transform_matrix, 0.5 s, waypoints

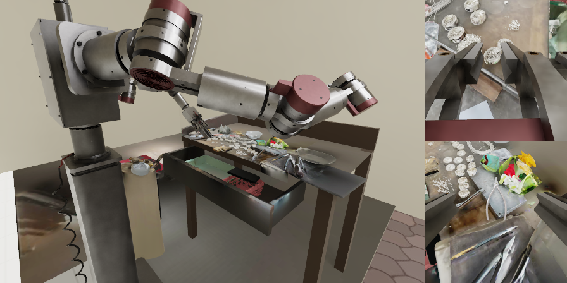R 586 -415 265, 37 66 -65, 87 -49 0, 82. L 556 34 173, 17 -70 -69, -98 -19 -5, 20. Camera -225 -849 517, 65 70 -31, 73 -68 -1
right matrix: 0.315 0.873 0.372 0.586 0.568 -0.488 0.663 -0.415 0.760 0.002 -0.650 0.265; gripper: 0.082
left matrix: 0.097 -0.980 0.173 0.556 -0.688 -0.191 -0.700 0.034 0.720 -0.051 -0.693 0.173; gripper: 0.020

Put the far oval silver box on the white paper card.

right matrix: 0.315 0.873 0.372 0.586 0.568 -0.488 0.663 -0.415 0.760 0.002 -0.649 0.266; gripper: 0.083
left matrix: 0.104 -0.978 0.180 0.556 -0.688 -0.202 -0.697 0.035 0.718 -0.051 -0.694 0.190; gripper: 0.014
